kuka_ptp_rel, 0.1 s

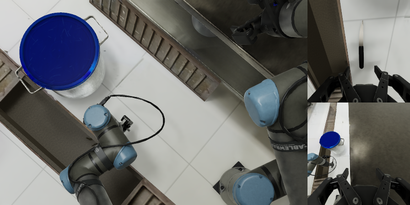R joints -109 -74 -78 -92 98 -18, 377 -433 568, 48 -2 -88, -1 -100 2, 87. L joints -99 -106 -116 -60 88 -13, 431 -9 42, -17 -1 -99, 7 -100 0, 80. Camera 282 -38 1436, 11 -11 -99, -69 -73 0

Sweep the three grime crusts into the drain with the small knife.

L: PTP_REL {A1 0.00, A2 0.56, A3 0.40, A4 -0.95, A5 0.00, A6 0.00}
L: GRIP(87.3)
